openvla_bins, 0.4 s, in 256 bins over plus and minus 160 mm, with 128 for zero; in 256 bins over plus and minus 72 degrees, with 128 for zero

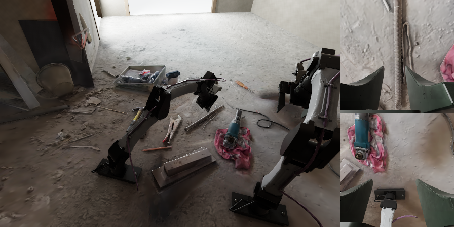R 475 -8 721, 13 37 92, 96 20 -22, 87. L 216 -31 1109, 43 39 81, 63 51 -58, 43. Camera 790, 0 -75 -66

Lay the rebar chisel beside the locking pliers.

128 128 128 128 128 128 255 130 138 134 128 129 129 85
